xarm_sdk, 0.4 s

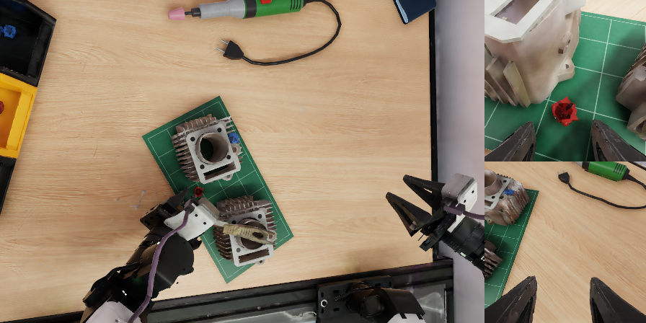R 255 -253 220, 60 48 -64, 63 -78 1, 41. L 235 66 18, 57 -59 -58, -72 -70 0, 41. Camera 306 207 714, 0 -33 -94, -2 -94 33
right.set_servo_cartesian([254.7, -252.9, 220.0, 178.8, -50.2, 40.1])
right.set_gripper_position(377)
left.set_servo_cartesian([234.5, 65.6, 18.4, 179.6, -54.5, -45.5])
left.set_gripper_position(373)

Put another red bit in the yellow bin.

right.set_servo_cartesian([254.7, -252.8, 219.9, 178.9, -50.1, 40.0])
right.set_gripper_position(385)
left.set_servo_cartesian([244.6, 54.6, 16.9, 179.1, -56.2, -45.1])
left.set_gripper_position(312)
